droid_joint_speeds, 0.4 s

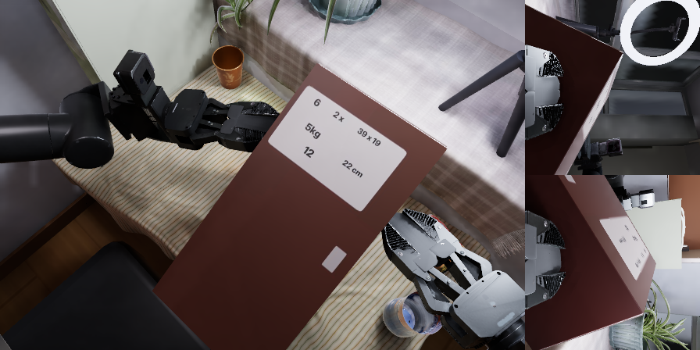R joints -2 -45 4 -92 -34 0 71, 425 -212 272, 24 95 -22, 97 -25 -3, 0. L joints -4 30 -34 -88 37 -30 -40, 415 10 280, 44 -86 24, -90 -44 4, 0. Camera 189 -185 768, 30 28 -91, 68 -73 0

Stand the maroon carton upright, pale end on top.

[-0.01, -0.01, -0.02, -0.03, -0.01, -0.01, 0.00, 1.00, 0.00, 0.00, 0.01, -0.04, -0.01, -0.01, 0.03, 1.00]
